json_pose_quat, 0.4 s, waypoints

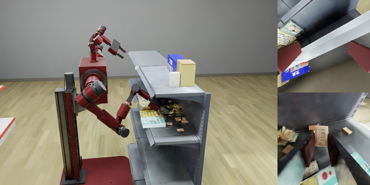R 524 -179 78, 78 -34 -52, -40 -92 0, 22. L 259 497 371, 77 1 -64, 30 88 37, 92. Camera 82 -1767 818, 13 93 -34, 99 -14 0
{"right": {"position": [0.524, -0.179, 0.078], "rotation": [0.101, 0.853, -0.178, 0.480], "gripper": 0.022}, "left": {"position": [0.259, 0.497, 0.371], "rotation": [0.411, 0.218, 0.879, 0.106], "gripper": 0.092}}

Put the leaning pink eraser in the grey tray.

{"right": {"position": [0.521, -0.162, 0.084], "rotation": [0.090, 0.855, -0.163, 0.483], "gripper": 0.011}, "left": {"position": [0.259, 0.499, 0.373], "rotation": [0.412, 0.217, 0.879, 0.106]}}
